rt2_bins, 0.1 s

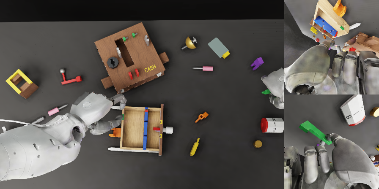R 452 -429 51, 1 -25 -97, -100 -1 -1, 7, tips -44 -84 190, -41 -98 189, -23 -75 100, -5 -78 94, 15 -85 83. L 430 35 103, -1 -53 -85, 97 -22 13, 16, tips -39 85 193, -38 107 192, -17 77 102, 2 78 96, 21 80 84. Camera 260 -6 1026, 23 -3 -97, -11 -99 0

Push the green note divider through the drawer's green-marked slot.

0 129 128 130 128 127 128 255 128 128 128 128 128 128 128 128 128 128 128 128 128 128 128 128 128 128 128 128 128 210 128 128 128 128 128 128 128 128 128 128 128 128 128 128 128
